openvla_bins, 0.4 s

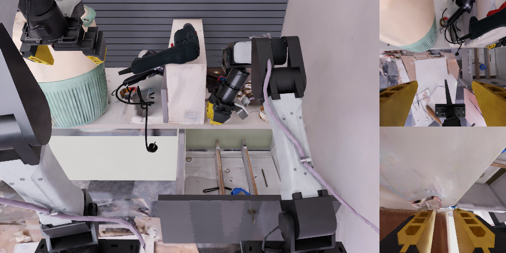R 75 -26 891, -42 76 49, 19 61 -77, 30. L -248 -144 567, 2 40 91, 100 0 -2, 94. Camera 544, 0 -79 -62

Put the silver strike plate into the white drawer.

128 128 128 128 127 129 59 128 128 128 128 128 128 255
